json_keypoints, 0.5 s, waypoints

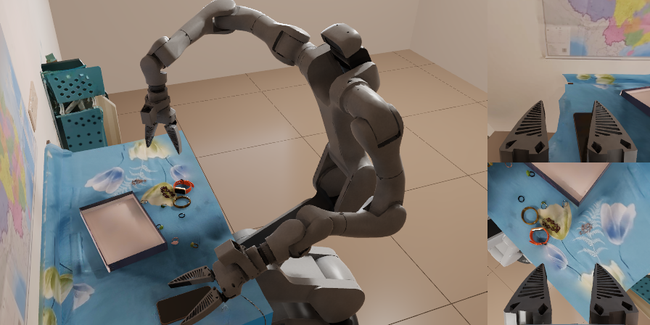R 318 -372 107, 0 0 -100, 77 -64 0, 118. L 424 336 95, 93 0 -38, 0 -100 0, 119. Base. Camera 527 1131 1060, -27 -78 -56, -94 33 0
{"right": {"points": [318.1, -372.1, 227.2, 264.7, -327.9, 107.3, 370.7, -416.8, 107.1]}, "left": {"points": [312.5, 335.5, 140.4, 424.0, 266.6, 95.0, 423.3, 405.4, 95.1]}, "base": [0.0, 0.0, 0.000]}

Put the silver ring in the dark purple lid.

{"right": {"points": [325.2, -364.0, 229.0, 291.2, -332.9, 108.8, 360.8, -394.4, 109.1]}, "left": {"points": [312.5, 335.4, 140.6, 424.0, 266.8, 95.1, 423.1, 405.6, 95.2]}, "base": [0.4, 0.0, 0.000]}
